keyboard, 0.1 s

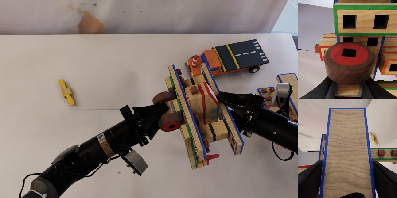R 172 527 273, -80 19 56, 20 98 -5, 63. L 31 506 243, 87 -16 47, 20 98 -4, 31. Camera 845, 0 88 48, 100 0 0

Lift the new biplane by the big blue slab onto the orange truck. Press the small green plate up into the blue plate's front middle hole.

R> d3 r1 w3 e1 x41 L> a1 f1 w1 x31
